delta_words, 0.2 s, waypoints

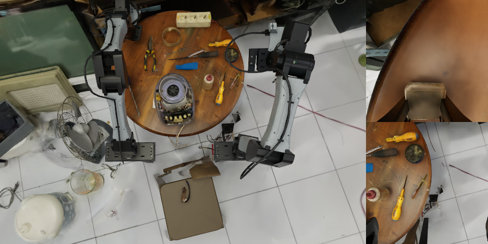R 269 801 370, -2 88 47, 100 1 3, 98. L -226 1087 613, 7 96 27, 97 -1 -23, 28. Camera 1104, 0 98 19, 100 0 0

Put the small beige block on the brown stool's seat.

R right 0 L right 4 up 59 near 22 tipaway 3 ccw 5 close 11
